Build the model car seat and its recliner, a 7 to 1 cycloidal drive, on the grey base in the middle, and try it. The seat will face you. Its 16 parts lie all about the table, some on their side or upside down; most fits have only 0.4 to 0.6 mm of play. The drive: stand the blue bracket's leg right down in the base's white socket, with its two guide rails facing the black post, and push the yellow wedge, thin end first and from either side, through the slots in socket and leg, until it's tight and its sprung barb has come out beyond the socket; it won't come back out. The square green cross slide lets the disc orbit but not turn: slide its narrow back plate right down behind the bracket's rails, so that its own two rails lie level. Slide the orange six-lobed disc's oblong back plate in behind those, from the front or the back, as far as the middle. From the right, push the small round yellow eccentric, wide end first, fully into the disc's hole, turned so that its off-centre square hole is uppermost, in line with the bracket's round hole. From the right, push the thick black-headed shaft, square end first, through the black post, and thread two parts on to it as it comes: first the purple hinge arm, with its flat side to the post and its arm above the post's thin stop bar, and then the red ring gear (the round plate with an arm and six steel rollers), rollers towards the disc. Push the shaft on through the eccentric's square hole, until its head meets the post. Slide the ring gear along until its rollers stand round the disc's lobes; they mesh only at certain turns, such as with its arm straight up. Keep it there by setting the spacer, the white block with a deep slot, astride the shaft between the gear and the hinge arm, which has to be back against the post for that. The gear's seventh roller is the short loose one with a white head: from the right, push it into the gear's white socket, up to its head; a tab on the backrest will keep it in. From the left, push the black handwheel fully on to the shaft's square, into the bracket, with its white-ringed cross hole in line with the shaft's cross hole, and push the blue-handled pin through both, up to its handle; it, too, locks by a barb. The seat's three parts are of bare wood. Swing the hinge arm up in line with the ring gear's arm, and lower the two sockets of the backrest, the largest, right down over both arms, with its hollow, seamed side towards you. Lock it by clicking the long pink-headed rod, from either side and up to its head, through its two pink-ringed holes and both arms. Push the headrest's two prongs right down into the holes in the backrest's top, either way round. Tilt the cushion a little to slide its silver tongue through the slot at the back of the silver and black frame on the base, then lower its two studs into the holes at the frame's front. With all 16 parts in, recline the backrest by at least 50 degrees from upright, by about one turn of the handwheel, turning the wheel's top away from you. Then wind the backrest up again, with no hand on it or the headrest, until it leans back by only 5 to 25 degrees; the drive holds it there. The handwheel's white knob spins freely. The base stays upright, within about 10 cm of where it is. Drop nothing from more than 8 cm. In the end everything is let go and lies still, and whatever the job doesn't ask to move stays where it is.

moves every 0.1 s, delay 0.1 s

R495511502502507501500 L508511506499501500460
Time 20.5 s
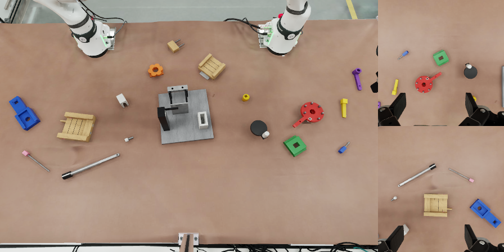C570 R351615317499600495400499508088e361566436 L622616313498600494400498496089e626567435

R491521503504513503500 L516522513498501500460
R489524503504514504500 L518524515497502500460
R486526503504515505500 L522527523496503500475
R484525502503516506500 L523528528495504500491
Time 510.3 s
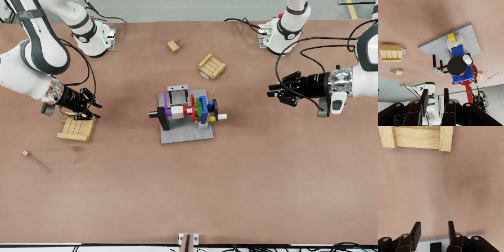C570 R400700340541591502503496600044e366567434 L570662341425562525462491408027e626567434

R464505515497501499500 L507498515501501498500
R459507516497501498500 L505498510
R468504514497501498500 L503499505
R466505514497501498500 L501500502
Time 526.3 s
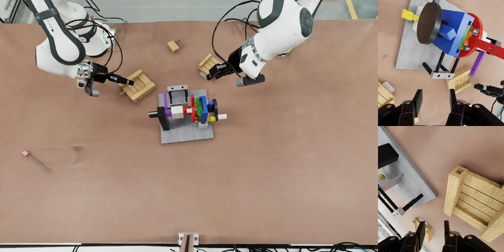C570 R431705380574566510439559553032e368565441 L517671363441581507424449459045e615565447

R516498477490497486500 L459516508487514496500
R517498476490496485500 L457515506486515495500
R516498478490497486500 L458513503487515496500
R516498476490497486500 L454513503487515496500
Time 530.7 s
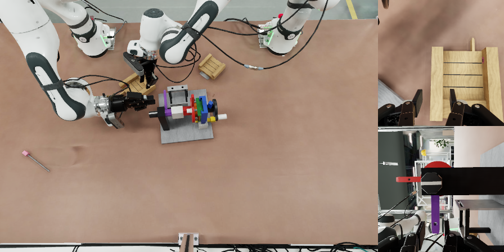C570 R461693352599501511499600500032e376589400 L440718385471592474433500574045e562605427

hold
L501498502
L501498503
L501499503
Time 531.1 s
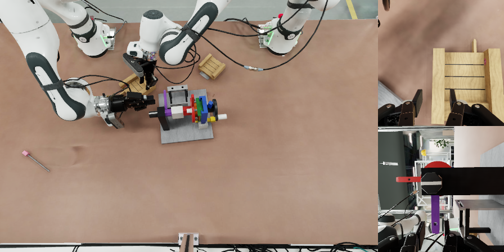C570 R461693352599501511499600500032e376589400 L440718384471592474433500574045e562605426

L502499502
L502499501
L502499501
L502499501
L502499501
R505499502 L502499501
R511499502501499499500 L502499501
R514499503 L502499501
R517499503 L502499501
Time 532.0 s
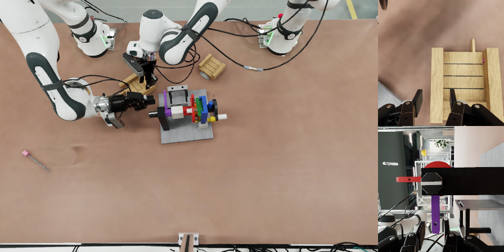C570 R461693352599500511500600500032e376589400 L440718384471592475433500575045e562605426

R517500502 L502499500
R517502501 L502499500
R517502500 L500507499
R517502499 L498515497
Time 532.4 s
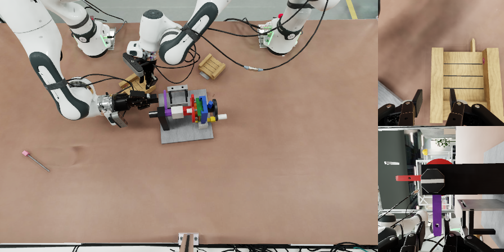C570 R465692353599499511501600500032e377589400 L440718384471592475433500575045e562606426

R518502499 L495521496
R517502498 L492524494
R514503498 L491522493
R512503498 L487520492
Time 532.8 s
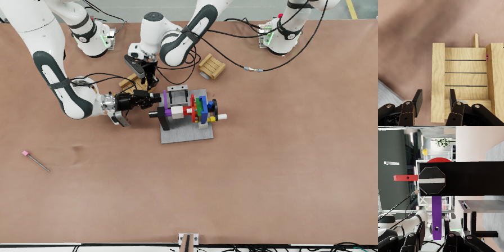C570 R468692354599499511501600500032e378589401 L441722385473593475433500575045e561607426

R511503497 L485517491
R510503497 L484516491
R510503497 L485514491498501502500
R511503497 L485514491498501502500
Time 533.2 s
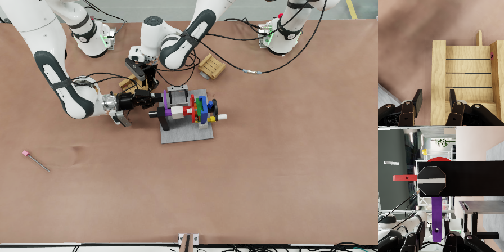C570 R469692354599499511501600500032e379589401 L441725384473593476433500574045e560609425

R512503498 L485514491498501503500
R513503498 L485513492499501503500
R513503498 L485512493499500503500
R511504498 L485509494499501503500
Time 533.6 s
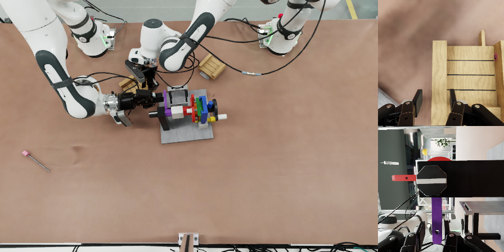C570 R471692354599499511501600500032e379589401 L440728383474593475433501575045e559611424

R510504497 L486508494499501503500
R508504497 L487507495499501503500
R507504496 L487506495499500503500
R507504496 L488506495
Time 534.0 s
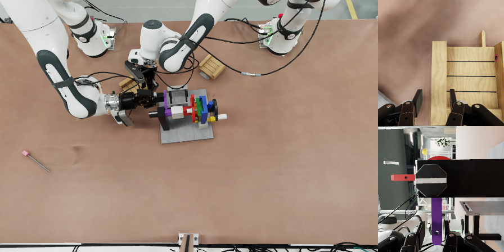C570 R471692354599500511500600500032e380589401 L440728383473593475433501575045e559612424

R507504496 L489506496
R507504497 L492505498
R506504498 L494503500
R503504499 L497500501
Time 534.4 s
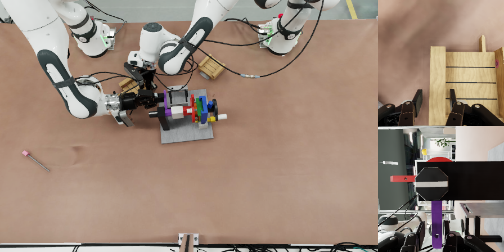C570 R473692354599500511500600500032e380589401 L437730381471592475433500575045e558615424

R501504499 L499498501
R500502499 L501497501
L502498500
R499498500 L503499500
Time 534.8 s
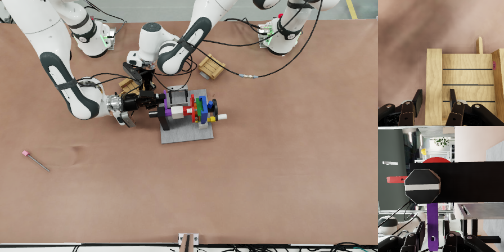C570 R473693353599500511500600501032e381590400 L436730382471592474434500575045e557616424

R499497500 L503499500
R499497500 L503499501
R499498500 L503499501
R499498501 L503499501
R499498501 L503499501
R499498501 L503499501
R499498501 L503499501
R498498501 L503499501
R498497501 L503499502
R498497501 L503499501
R499497501 L503499501
R499498501 L503499501
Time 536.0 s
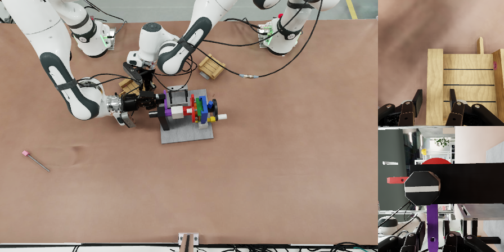C570 R473693353599500511500600501032e381590400 L436730381471592474434500575045e557616424

R499498501 L502500501
R499498502
R499499502
R499499502
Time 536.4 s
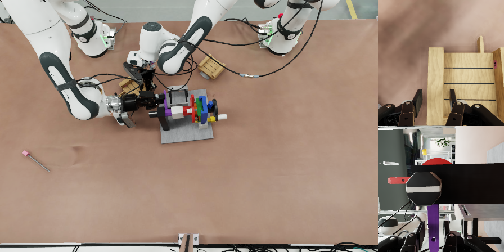C570 R473693353599499511500600501032e381590400 L437730382471592474434500575045e557615424

R499499502
R499499502
R499499502
R499499502
R499499502
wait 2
R500500501500500501468 L500500500500500500460
R500500500500500501468 L500500500500500500460
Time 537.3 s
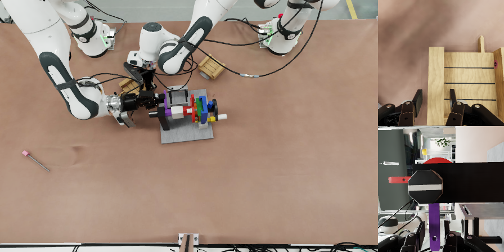C570 R473692353599499511501600501031e381590400 L437730382471592474433500575044e557615424

R500501500500500501470 L500500500500501500460
R500501500500500501484 L500500500500501500475
R500502500500500501484 L500500500500501500476
R500502499500500501484 L500500500500501500476
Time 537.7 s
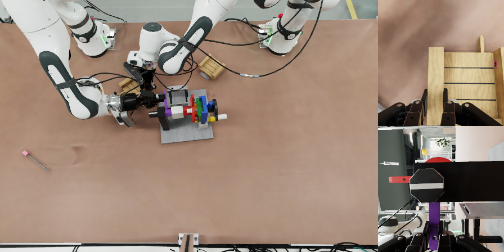C570 R473692353599499511500600501016e381590400 L437730382471592474433500575024e557615424

L500500500500501500476
hold
hold
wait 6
R500497500506500501490 L499485500499501499490
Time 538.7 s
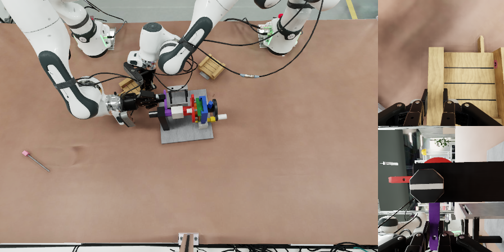C570 R473692353599500511500600501016e380589401 L437730382471592475434500575024e558615424

R500494500512500503490 L499470500
R500493500512500503490 L500466500499501499490
R500490499517500503490 L501456498494506496490
R500488498521500503490 L503451498490512493490
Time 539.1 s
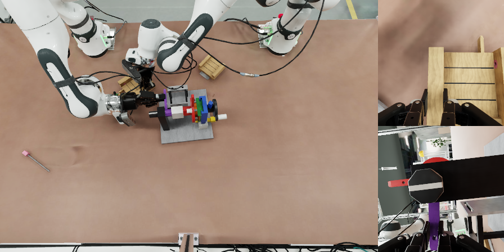C570 R473691353599501511498599512016e380588402 L437725382471592474435501576024e559613425

R500490498516500502490 L503462499491510494490
R500490497517500502490 L503460498488512493490
R500488496520500502490 L503458497486514491490
R500491497516500502490 L502467497488511493490
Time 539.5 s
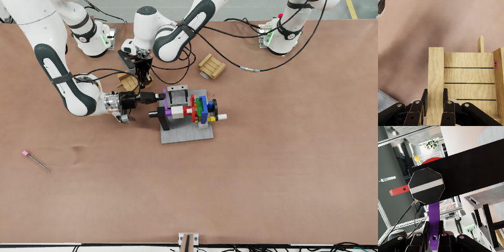C570 R473687352599501511495595531016e380586404 L437713382474592471446511583024e561606426

R500490496518500502490 L501461496487512492490
R500489494520500502490 L501456495486514490490
R500492495516500502490 L501465495488511492490
R500491494518500502490 L499459494487512492490
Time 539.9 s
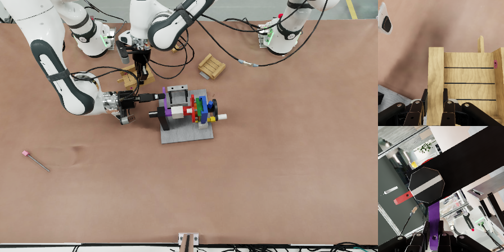C570 R474684351599501511493587549016e379585405 L439704382478591465460524588024e563602429

R500490493521499502490 L497455493486514490490
R500493494516499501490 L497464493488511492490
R500492493518499501490 L496458493487511492490
R500492491520499501490 L495454492486513490490
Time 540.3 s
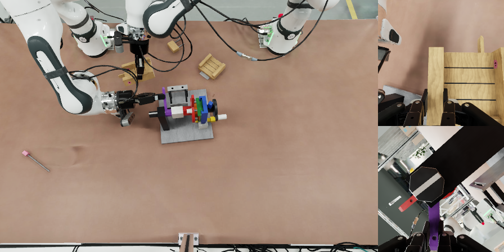C570 R474681349599502511492575565016e378584406 L440694382481589459475536590024e564598432

R500494493516499501490 L495463492488510492490
R500494492518499501490 L494457493487511491490
R500493490520499502490 L494453492486513490490
R500495492516498501490 L494462493488510492490
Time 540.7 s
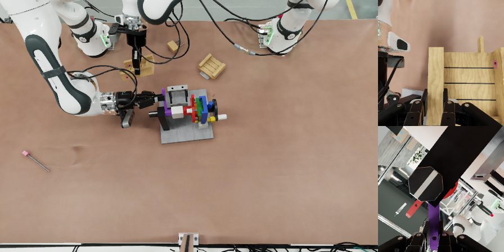C570 R474679347599501510491561579016e378583406 L441685381484587453491546589024e565596434

R500495491518498501490 L495457492488511491490
R500494489520498501490 L496453491486513489490
R500496491516498501490 L495461491489510491490
R500496490518498501490 L496456491488510490490
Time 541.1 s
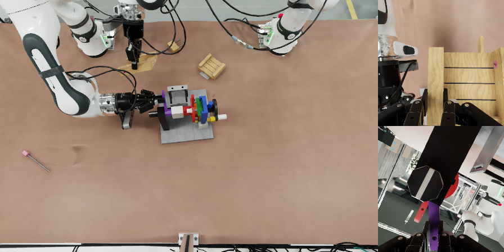C570 R474677344599502510490544589016e378583406 L441675380487584448509553584024e566594436

R500496488521498501490 L496452490487512488490
R500497491516497500490 L496461490488509491490
R500498489518497500490 L496457489488510489490
R500498488521497500490 L498453487487512487490
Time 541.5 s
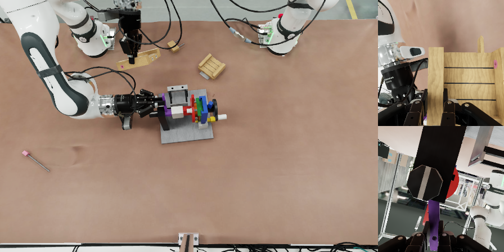C570 R475676341600502509491526596016e378583406 L442665379490581443525558578024e566593437

R500499490516497499490 L498461489489509490490
R501500489518496499490 L499457487488510489490
R501500487521496499490 L502453484487511487490
R501501488520496499490 L506449479486513484490
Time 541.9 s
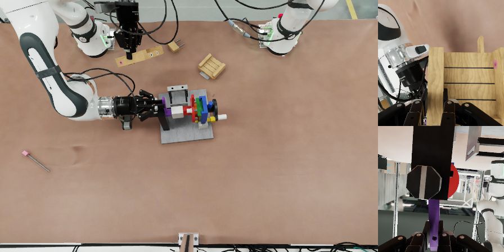C570 R475675337600503509491507599016e378584406 L444656376493578437542559569024e566593438

R501501490516496498490 L508446476486514483490
R500501494510496498490 L511448472485514482490
R500501497505496497490 L515451468485514481490
R500501498503496497490 L519458463486513480490
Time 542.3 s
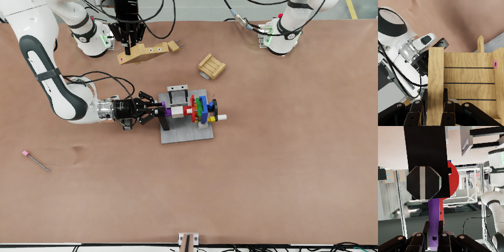C570 R475675335600503509492492599016e378585404 L448644370497572431563556554024e568591439

R500501499502496497490 L522464460486513480490
R500501499501496497490 L516474470489509486490
R500501499501496497490 L518481469489508485490
R500501499501496497490 L520484467489510483490
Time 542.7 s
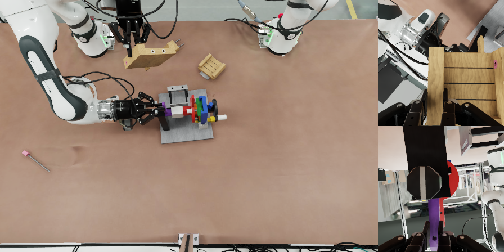C570 R475675334600503509491490599016e377586404 L454636360501566425579546541024e570589438

R500501500501497497490 L515486474490508487490
L518487470490509486490
L520487466489510484490
L514487472490509488490
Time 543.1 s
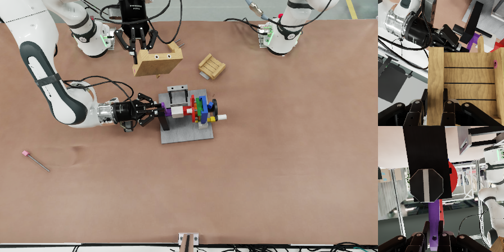C570 R475675334599500512488490599016e377588401 L461636352505561421589534532024e572587437

L517488469490509486490
L519488466490511484490
L513487474491509487490
L516489471491509486490
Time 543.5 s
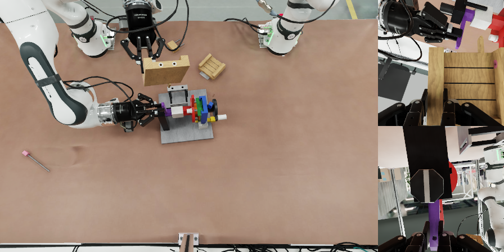C570 R475675334599500513487490599016e377588401 L467636343508555417595520523024e574586436

L516490470490509484490
L513490474491508487490
L510497478493507490490
L507501482494506493490
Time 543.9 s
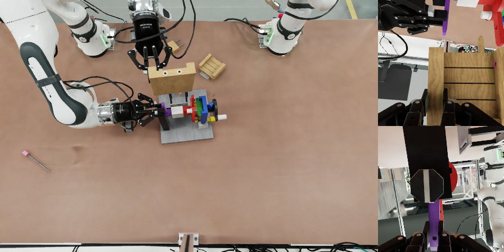C570 R475675334599500513487490599016e377588401 L473637336511549414599506516024e576585434

L505503485494505495490
L503502487494505496490
L500500491494504498490
L497498494495503500490
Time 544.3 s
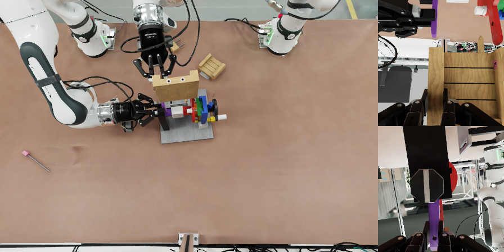C570 R475675334599500513487490599016e377588401 L476641332512548413599500513024e577584433

L495496496495503501490
L494496496495503502490
L494496496495502502490
L494497495495502503490
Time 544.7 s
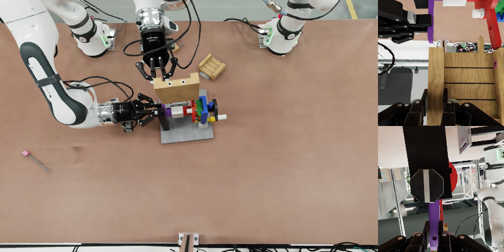C570 R475675334599500513487490599016e377588401 L477644332511547413599498512024e577584433

L493495495495502503490
L493494495495501504490
L493494495495501504490
L493494495495501504490
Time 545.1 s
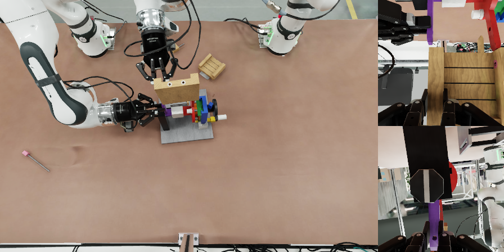C570 R475675334599500513487490599016e377588401 L477645332511547412599497511024e577584433

L494494495495501504490
L494494495495501504490
L494495496496501503490
L495496498497501502490
L496496500
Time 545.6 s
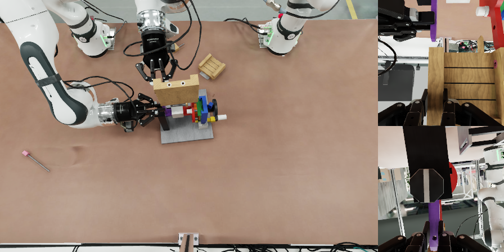C570 R475675334599500513487490599016e377588401 L476644331509545411599500511024e577584433

L497497501
L499498500
hold
hold
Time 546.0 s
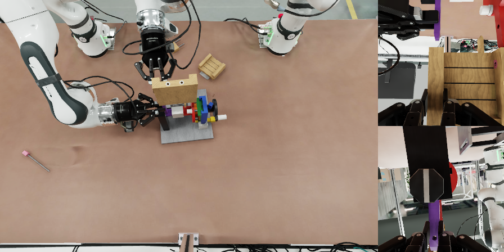C570 R475675334599500513487490599016e377588401 L475644331508544410600501510024e577584433

hold
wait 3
R500500501498500500490 L499499503499499500490
R500500502496500500490 L499498506497499499490
R500500502496500499490 L499498507497499499490
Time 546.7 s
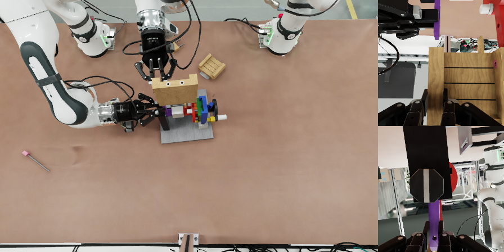C570 R475675334599500513487491599016e377588401 L475643331508543410600501510024e577584434

R499500502 L500500506
L502503504
L503504502
L504504500
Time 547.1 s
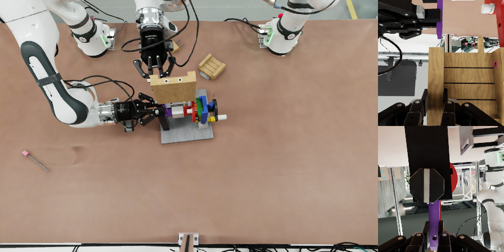C570 R476675335599500513487493599016e377587402 L474643333508541409600501509024e576584434

L503504500
L503504500
L503503501
L503503501
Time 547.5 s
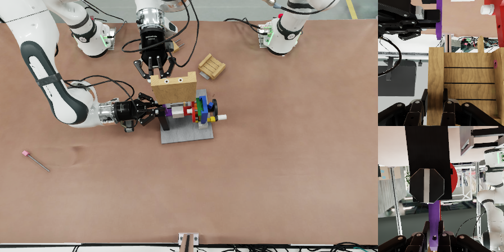C570 R476675335599500513487494599016e377587402 L474643333508541409600501509024e576585434

L502502501
L502502500
L502502501
hold
hold
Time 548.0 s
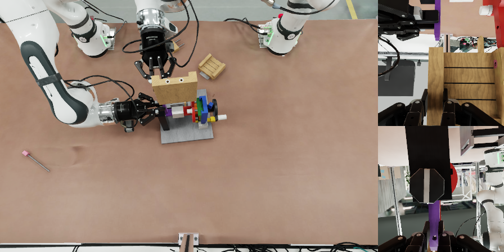C570 R476675335599500513487494599016e377587402 L475644333509541409599501510024e576585434

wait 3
L501499500
L502498501499500500490
L502498501
L502499501
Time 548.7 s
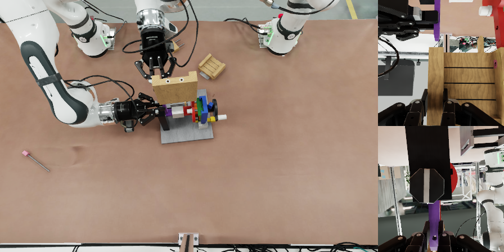C570 R475675335599500513487494599016e377587402 L475644333510540409599501511024e576585434

L502500501
L502501501
hold
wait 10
L501501501
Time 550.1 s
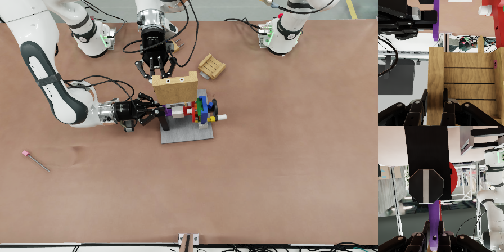C570 R475675335599500513487494599016e377587402 L476644333510540409599501511024e576585435

L500502501
L500503500
L500504500
L500504500
L500505500
L500506500
L500507500
L500508500
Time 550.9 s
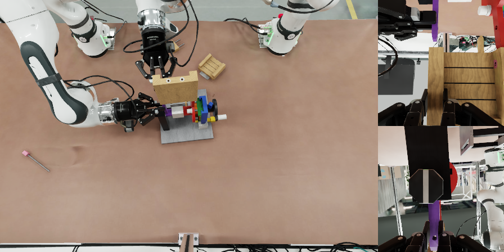C570 R475675335599500513487494599016e377587402 L476644333510539408599500510024e576584435

L500509500
L500509500
L500510500
L500511500
L500512500
L500512500
L500512500
L500512500
L500512500
L500511500
L500511500
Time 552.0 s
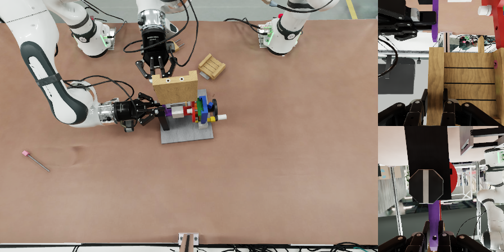C570 R475675335599499513487494599016e377587402 L476644334509539408599500510024e576584435

L500511499
L500510499
L500509499
L500508499
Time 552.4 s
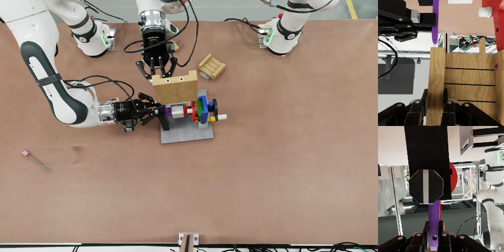C570 R475675335599499513487494599016e377587402 L476645334509539408599501511024e576584435

L500508499
L500508499
L500508499
L500508499
L500508499
L500508499
L500508499
L500508499
L500505499
L500502500
L500500499
L500497499
L500496500
L500494500
L500493501
L500493501
L500493501
L500493501
L500493501
L500493501
L500493501
L500493501
L500494501
L499494500
L498495499
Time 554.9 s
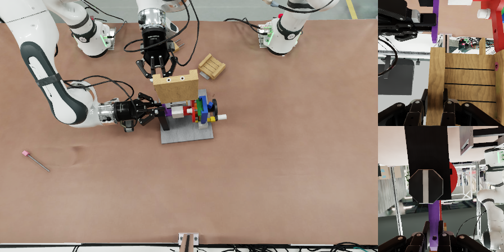C570 R475675335599499513487494599016e377587402 L476644334510540409599502512024e577584435

L498496499
L498497499
L499498500
hold
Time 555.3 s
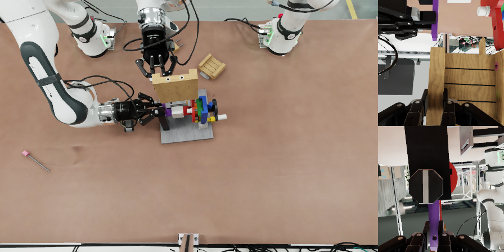C570 R475675335599499513487494599016e377587402 L476643334510540409599501511024e577584435

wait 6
L499499499498500502490
L498497500496500504490
L498498500496500504490
L498498500496500504490
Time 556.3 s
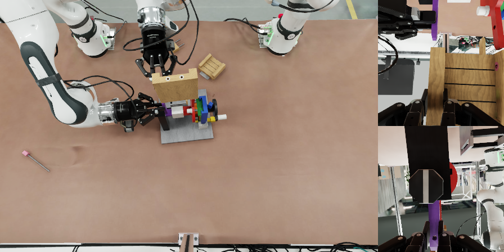C570 R475675335599499513487494599016e377588402 L476643334510540409599501511024e577584435

L498499500496500503490
L498500500496501502490
L498500501496501502490
L498501501496501502490
